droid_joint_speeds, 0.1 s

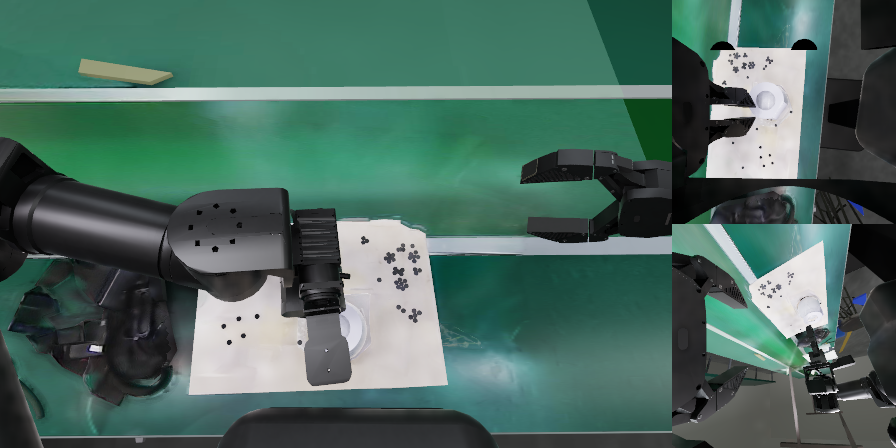R joints 23 -81 -26 -98 -13 -65 51, 370 -246 303, 23 83 -50, 27 44 86, 108. L joints -100 34 -99 -136 3 18 -85, 245 31 157, 0 0 -100, -9 100 0, 20. Camera 153 2 762, 37 0 -93, 0 -100 0

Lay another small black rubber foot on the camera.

[0.00, 0.00, 0.00, 0.00, 0.00, 0.00, 0.00, 0.00, 0.00, 0.88, -0.22, -0.17, -0.27, -0.59, 0.03, 0.82]
